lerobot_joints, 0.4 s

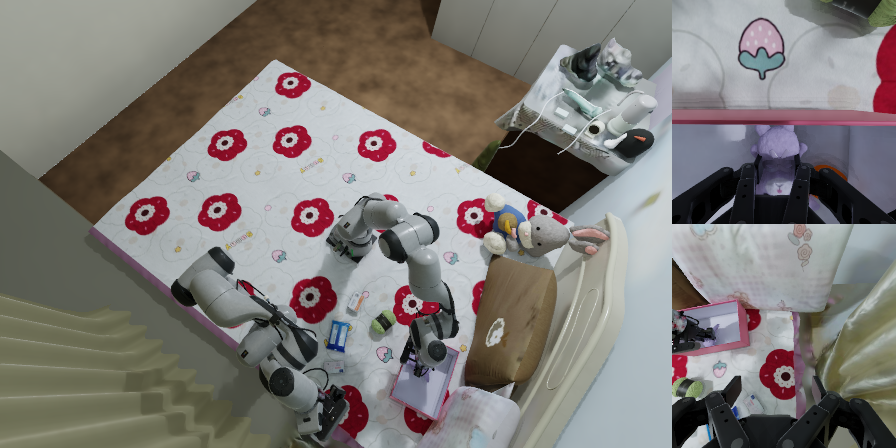R joints -6 -63 -5 -158 1 123 -9, 352 -359 432, 48 0 -88, -1 -100 -1, 90. L joints -10 31 -19 -116 17 149 129, 539 -1 55, 5 -5 -100, -17 98 -6, 40. Camera 296 -279 1729, -24 32 -91, 80 60 0
{"right_j1.pos": -6.2, "right_j2.pos": -62.7, "right_j3.pos": -5.1, "right_j4.pos": -158.2, "right_j5.pos": 0.7, "right_j6.pos": 123.3, "right_j7.pos": -9.5, "right_grip.pos": 100, "left_j1.pos": -10.2, "left_j2.pos": 31.3, "left_j3.pos": -19.0, "left_j4.pos": -115.7, "left_j5.pos": 16.9, "left_j6.pos": 149.2, "left_j7.pos": 129.2, "left_grip.pos": 44}

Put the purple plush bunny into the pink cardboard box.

{"right_j1.pos": -6.2, "right_j2.pos": -62.7, "right_j3.pos": -5.1, "right_j4.pos": -158.2, "right_j5.pos": 0.7, "right_j6.pos": 123.3, "right_j7.pos": -9.5, "right_grip.pos": 100, "left_j1.pos": -12.1, "left_j2.pos": 32.0, "left_j3.pos": -17.2, "left_j4.pos": -114.9, "left_j5.pos": 19.9, "left_j6.pos": 149.9, "left_j7.pos": 126.2, "left_grip.pos": 74}
